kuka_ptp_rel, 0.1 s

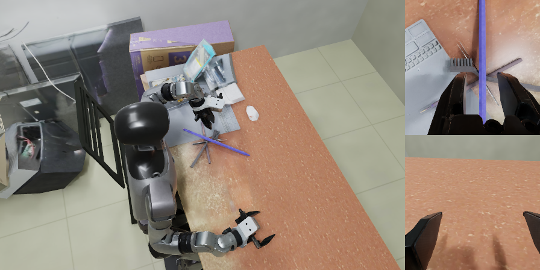R joints 0 -8 -24 -24 6 35 36, 307 -206 110, 93 26 -28, 26 -97 -4, 81. L joints -20 65 11 -28 -40 92 -42, 238 214 116, 34 -35 -87, -54 -84 12, 29. Camera 13 -546 1262, 13 53 -84, 97 -24 0

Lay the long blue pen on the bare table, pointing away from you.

L: PTP_REL {A1 -2.89, A2 -0.08, A3 -3.17, A4 1.87, A5 -6.74, A6 0.05, A7 7.62}
L: GRIP(28.1)
